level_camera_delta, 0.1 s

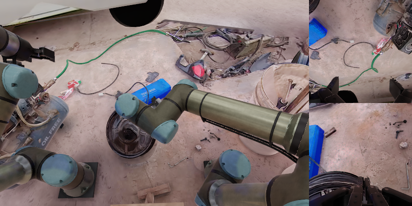R -15 763 377, 26 93 26, 56 8 -83, 6. L -456 523 543, -1 86 50, -100 0 -1, 88. Camera 1085, -2 84 54, 100 2 0

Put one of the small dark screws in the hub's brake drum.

R430496494506466490494
